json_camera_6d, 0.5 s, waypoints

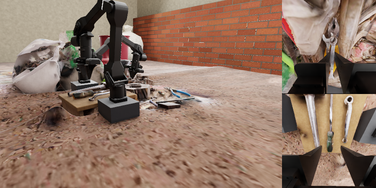R -279 -94 943, -3 98 20, 67 17 -72, 51. L -75 -139 1543, -20 95 25, 71 32 -63, 7. Camera 480, 0 -96 -27
{"right": {"position": [-0.279, -0.094, 0.943], "rotation": [0.738, -0.113, 0.665, 0.674, 0.169, -0.720], "gripper": 0.051}, "left": {"position": [-0.075, -0.139, 1.543], "rotation": [0.672, -0.050, 0.739, 0.713, 0.316, -0.626], "gripper": 0.007}}

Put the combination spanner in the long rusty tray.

{"right": {"position": [-0.279, -0.094, 0.944], "rotation": [0.731, -0.113, 0.673, 0.681, 0.177, -0.711], "gripper": 0.050}, "left": {"position": [-0.074, -0.128, 1.545], "rotation": [0.671, -0.047, 0.740, 0.713, 0.315, -0.626], "gripper": 0.000}}
